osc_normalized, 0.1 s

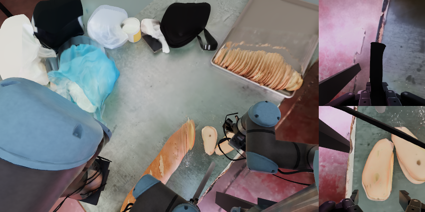R 301 -207 53, 0 0 -100, 48 88 0, 73. L -22 -63 62, -4 -8 -100, 35 93 -9, 21. Camera 84 -9 871, 34 18 -92, 22 -97 -11

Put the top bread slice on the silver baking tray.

[-0.028, 0.017, -0.040, 0.000, 0.000, -0.007, -0.65, 0.104, 0.091, 0.074, 0.002, -0.006, 0.054, 0.99]
